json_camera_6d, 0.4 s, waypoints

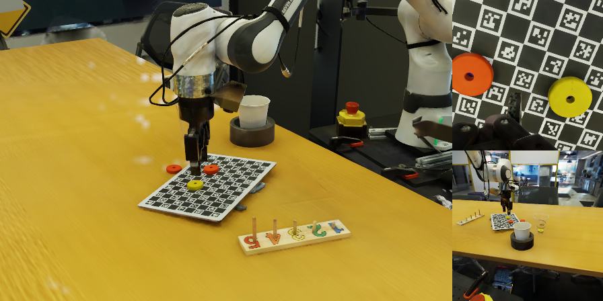R -58 35 1298, 4 92 38, -16 38 -91, 68. Camera 614, 0 -92 -40
{"arm": {"position": [-0.058, 0.035, 1.298], "rotation": [0.987, 0.024, -0.160, -0.157, 0.383, -0.910], "gripper": 0.068}}

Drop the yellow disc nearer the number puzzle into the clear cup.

{"arm": {"position": [-0.068, 0.047, 1.296], "rotation": [0.988, 0.057, -0.145, -0.156, 0.394, -0.906], "gripper": 0.068}}
